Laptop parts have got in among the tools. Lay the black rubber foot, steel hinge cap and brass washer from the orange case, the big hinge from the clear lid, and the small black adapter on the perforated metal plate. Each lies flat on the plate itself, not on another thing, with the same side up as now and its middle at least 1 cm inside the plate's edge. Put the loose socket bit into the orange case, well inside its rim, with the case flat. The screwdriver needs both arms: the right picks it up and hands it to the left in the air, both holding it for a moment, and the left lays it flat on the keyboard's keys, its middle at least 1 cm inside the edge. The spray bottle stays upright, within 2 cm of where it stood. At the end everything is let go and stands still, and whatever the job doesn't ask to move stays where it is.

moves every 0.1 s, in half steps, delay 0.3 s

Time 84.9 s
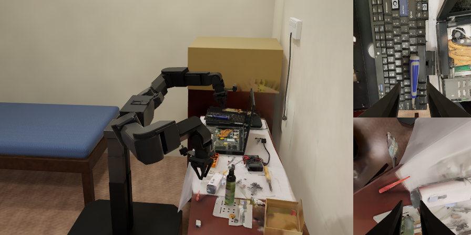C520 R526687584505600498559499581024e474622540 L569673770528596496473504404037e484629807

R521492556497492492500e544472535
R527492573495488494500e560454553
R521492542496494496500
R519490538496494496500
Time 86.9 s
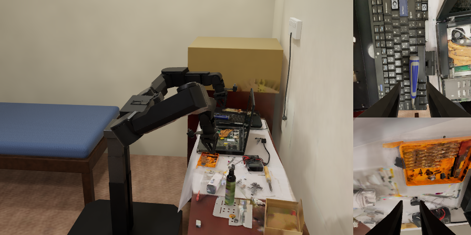C520 R541685639519598494532500595024e511596587 L569673770528596496473504404037e484629807

R505524511
R503526506
R500524504
R500520502
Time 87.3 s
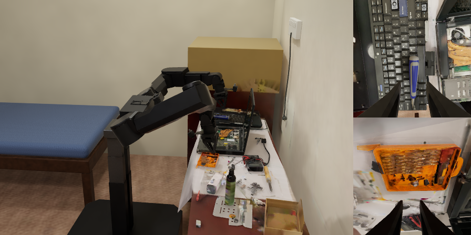C520 R543688647520598494527500596024e515597595 L569673770528596496473504404037e484629806

R500518502
R500518502e516520500
R500520502e516524498
R496518504
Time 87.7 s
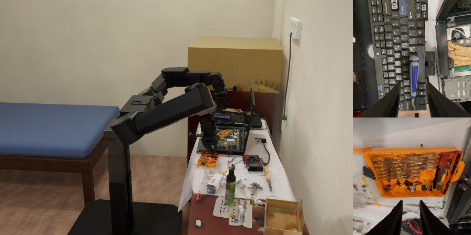C520 R543693649521598495527499596024e518600597 L569673770528596496473504404037e484629806

R498504502
R500500502
hold
hold
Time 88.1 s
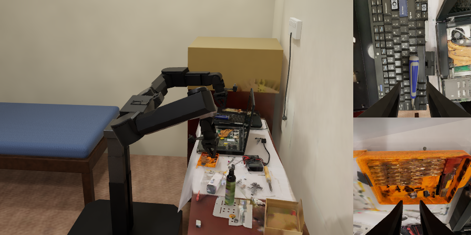C520 R543696648520598494527501596024e520603597 L569673770528596496473504404037e484629806

R502508502
R504514504
R504518504
R506516501
R508516499
R508516499
R508514497e511522495
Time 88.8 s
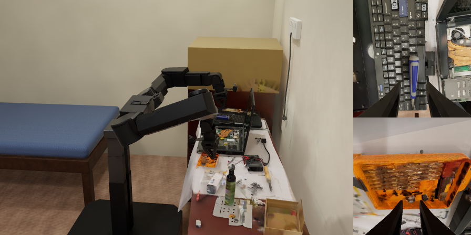C520 R543698649519598495527500596024e522605597 L569673770528596496473504404037e484629806

R508508497e509518495
R504504500
R508496499
R506496497
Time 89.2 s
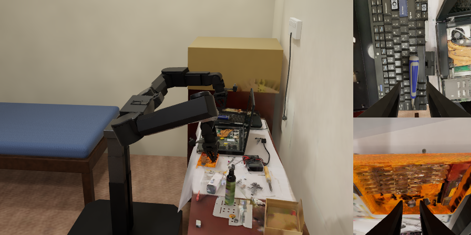C520 R544701649519598494527501596024e523607597 L569673770528596496473504404037e484629806

R506496497
R506496497
R506496497
R504498498
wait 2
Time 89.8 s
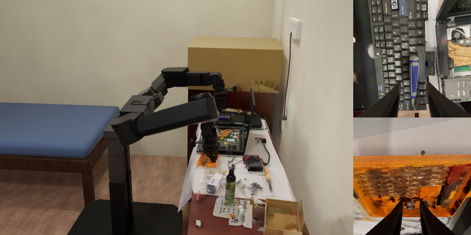C520 R544701649520598494526501596024e524608597 L569673770528596496473504404037e484629806

R504500498
R504500496
R504502498
R502506498
R500508500
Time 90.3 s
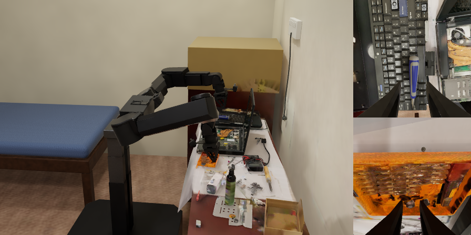C520 R545701649521598494526500596024e524609597 L569673770528596496473504404037e484629806

R498512500
R498512500500502502476
R496510498500500502476
R496506500500500502489
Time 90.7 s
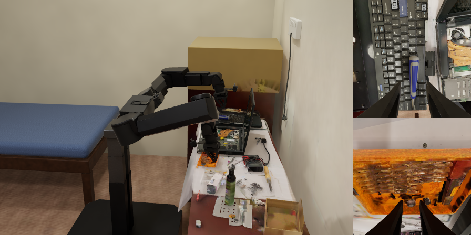C520 R545701649521598494526500596024e524609596 L569673770528596496473504404037e484629806

R496506498498500502489
R496506498498500502489
R496506500
R496504502
R496504502
R498504500
hold
R498504500
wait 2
R498504500
hold
R492492503
R486482504
R487458506
R493438505
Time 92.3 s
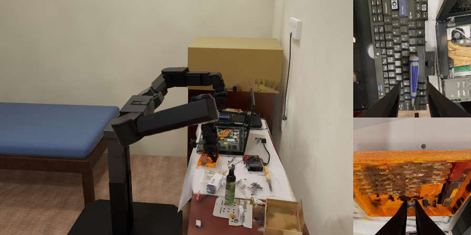C520 R545702649521598494527500596012e524609596 L569673770528596496473504404037e484629806

R496412482
R492400463
R491428439503500494490
R494464430503500492490
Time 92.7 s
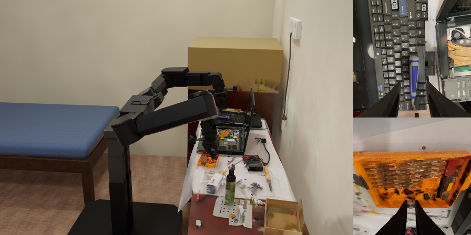C520 R543696648519598493527502596012e521605595 L569673770528596496473504404037e484629806

R481488426e454492431
R485492453e462480464
R484492448
R487490437
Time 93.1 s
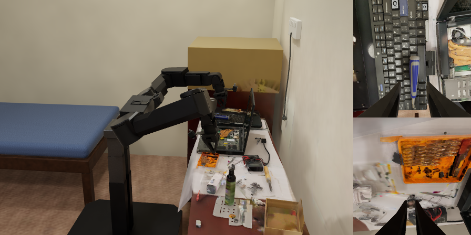C520 R542685637520598494528500596012e512601583 L569673770528596496473504404037e484629807

R483492421
R486492451e454486463
R483494458e453478473
R484490431494496499490
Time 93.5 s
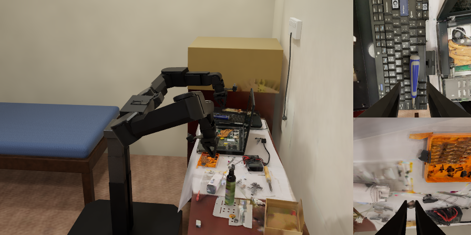C520 R541685627520598493528501596012e507601575 L568673770528596496474504404037e484629807

R481490424
R482494448
R485490453
R485490443
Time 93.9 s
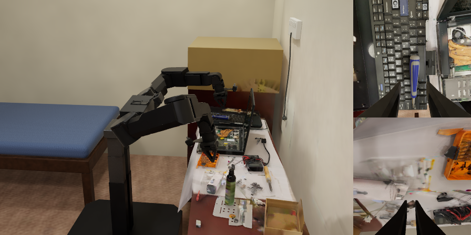C520 R539685614520598495526500596012e497601565 L568673770528596496474504404037e484629807

R481490422
R484494447e451522455
R484494451e453528457
R486496449
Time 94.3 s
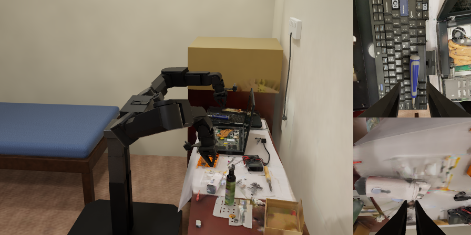C520 R537685603520598495526500597012e488603556 L568673770528596496474504404037e484629807

R478500428
R486490449
R488490451e450534465
R489492439e441546458
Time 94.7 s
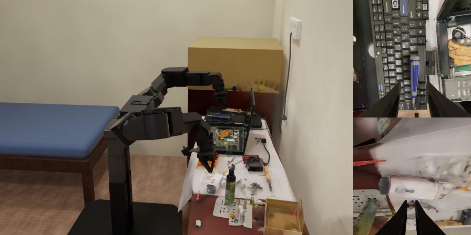C520 R535686591519598495526500597012e478608548 L568673770528596496474504404037e484629807

R482500432506504497490
R490498451
R496486450502504496490
R495488436e440554471
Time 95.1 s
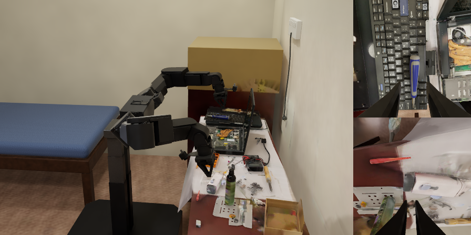C520 R533684581520598494525500597012e467612542 L568673770528596496474504404037e484629807

R489492423504508496490
R496492448503506494490
R502488449501504494490
R503488435
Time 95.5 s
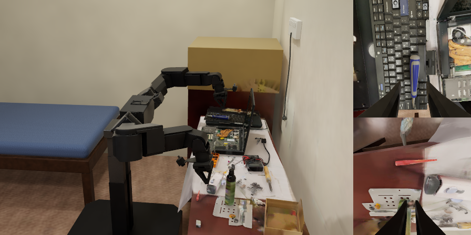C520 R529686568519598494524502597012e457621537 L568673770528596496474504404037e484629807

R503490419502506496490e456552487
R506490443502506496490e473540491
R518494450504506496490
R530494444
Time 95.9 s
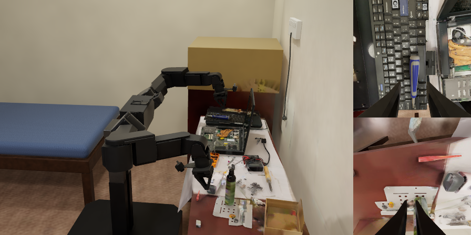C520 R529685557520598494524501597012e449628534 L568673770528596496474504404037e484629807

R538492427
R527492451
R541492467e532498500
R557494471e551494502
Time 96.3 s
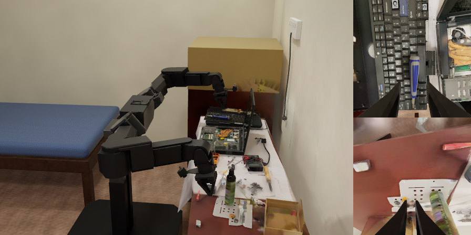C520 R532685546521598495525500597012e447632533 L568673770528596496473504404037e484629807

R570494462
R549486470
R549490474
R560496477
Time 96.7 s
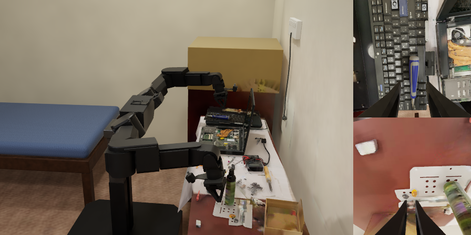C520 R540686538520598495526500597012e453632534 L569673770528596496473504404037e484629806

R575494471
R552492482
R534516484
R529536489
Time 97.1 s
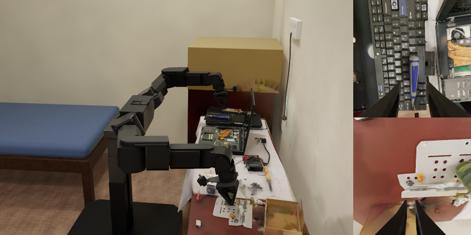C520 R551686532520598494526500597012e462629535 L569673769528596496473504404037e484629806

R527546491
R526532497e531516504
R516524500e518518500
R508518501
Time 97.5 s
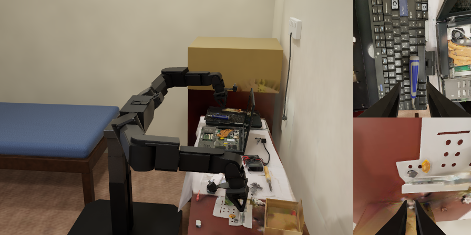C520 R558691529521597494527500596012e471629537 L569673770528596496473504404037e484629806

R506512501
R506508501
R504508504
R504504504
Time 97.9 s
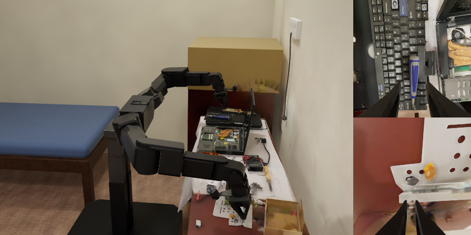C520 R560697529520598495527499596012e474631538 L569673770528596496473504404037e484629806

R505506505
R504508504
R504508504
R504502504
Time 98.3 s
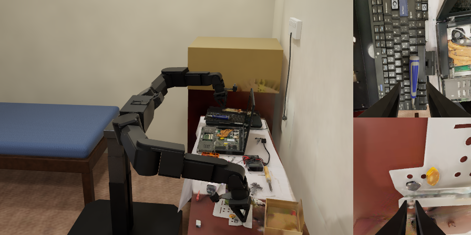C520 R560700528521598494527500596012e475632537 L569673770528596496473504404037e484629806

R505496505
R505496505
R505496505
R505496505
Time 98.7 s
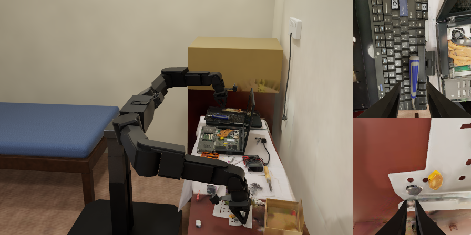C520 R560702528521598494527500596012e475633537 L569673770528596496473504404037e484629806

R505496505
R505496505
R505496505
R502498504
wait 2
R500498500500500500514
R500498500500500500512
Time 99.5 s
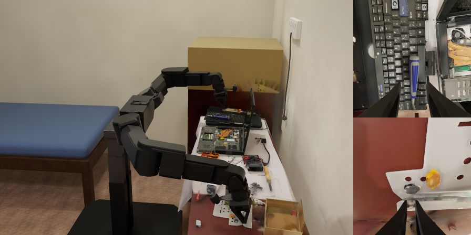C520 R561702529521598494527500596012e476633538 L569673770528596496473504404037e484629806

R502498500500500500510
hold
hold
hold
R498488500
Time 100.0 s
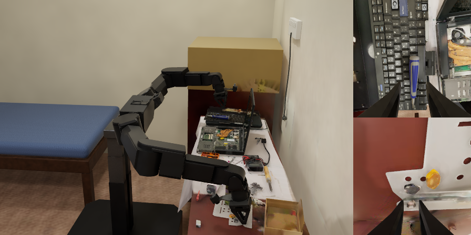C520 R561702529521598494527500596022e475633538 L569673770528596496473504404037e484629806

R494476501
R494454501
R498428498
R502400496
R500384496
R506378503497500494500
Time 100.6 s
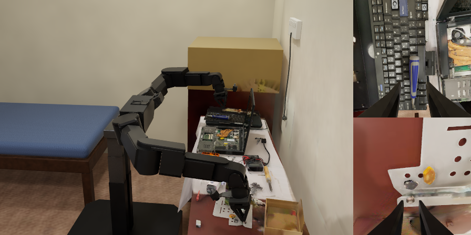C520 R560697529519598495527500596022e475631538 L569673770528596496473504404037e484629806

R510380513497500494500
R522418538497506490500
R533452557496514484500
R527480573495510489500
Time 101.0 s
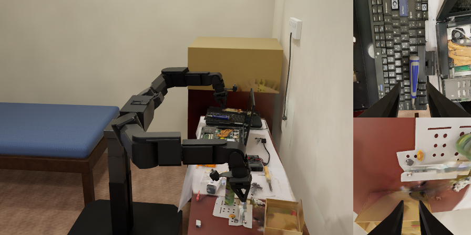C520 R559677531518598495527499596022e472626538 L569673770528596496473504404037e484629806

R528486583495504489500e522470520
R530488583497504488500e527470521
R525492580495506493500
R514500555
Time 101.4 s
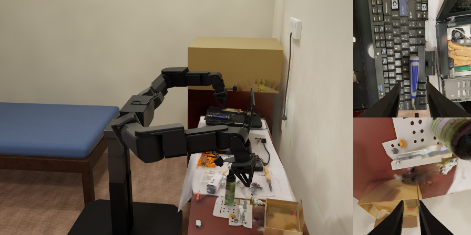C520 R564669538524597491538499592022e474622540 L569673770528596496473504404037e484629806

R514500555497502494500
R519502560499510492500
R526506584499506494500
R519506562
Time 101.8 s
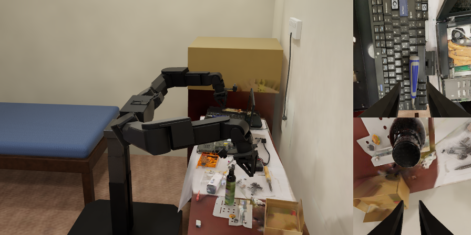C520 R569667551531594488543498590022e480617544 L569673770528596496473504404037e484629806

R513506557500500496500
R513506559499510492500
R520506582499508492500
R514504567
